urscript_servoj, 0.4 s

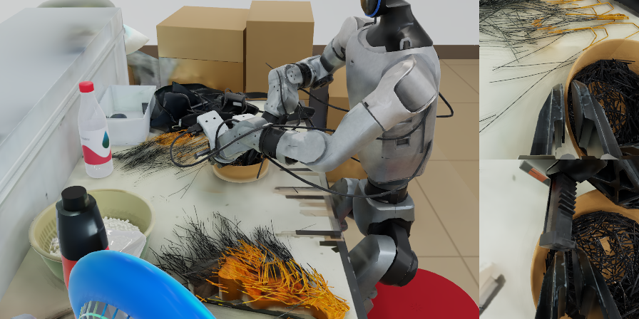R joints -24 -42 31 -26 76 60 -36, 258 -88 32, 50 29 -82, 49 -87 0, 5. L joints -57 9 -45 31 -30 39 -26, 334 -114 40, 24 -75 -62, -90 -41 15, 6. Camera 367 914 612, -8 -87 -49, -100 9 0
servoj([-0.4225, -0.7417, 0.5368, -0.4595, 1.3206, 1.0464, -0.6267]) # right
rq_move(240) # right
servoj([-1.0018, 0.1570, -0.7828, 0.5422, -0.5234, 0.6858, -0.4608]) # left
rq_move(236) # left

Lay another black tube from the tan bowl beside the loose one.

servoj([-0.4079, -0.7362, 0.5582, -0.4429, 1.2747, 1.0220, -0.5959]) # right
rq_move(243) # right
servoj([-1.0009, 0.1597, -0.7796, 0.5412, -0.5229, 0.6861, -0.4550]) # left
rq_move(242) # left
